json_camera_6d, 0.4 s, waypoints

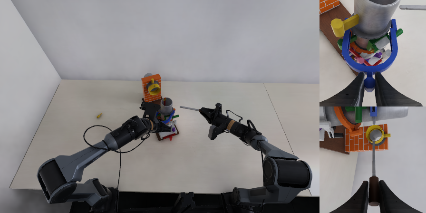R 206 23 853, -70 -43 57, -8 -75 -65, 12. L -7 76 797, 31 3 95, 93 18 -31, 12. Camera 929, 0 -57 -82
{"right": {"position": [0.206, 0.023, 0.853], "rotation": [-0.707, 0.504, -0.497, -0.075, -0.752, -0.655], "gripper": 0.012}, "left": {"position": [-0.007, 0.076, 0.797], "rotation": [0.185, -0.982, -0.029, 0.932, 0.185, -0.311], "gripper": 0.012}}

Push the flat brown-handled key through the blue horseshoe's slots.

{"right": {"position": [0.206, 0.023, 0.853], "rotation": [-0.707, 0.503, -0.497, -0.075, -0.752, -0.655], "gripper": 0.000}, "left": {"position": [-0.003, 0.069, 0.804], "rotation": [0.182, -0.983, -0.029, 0.932, 0.182, -0.312], "gripper": 0.000}}
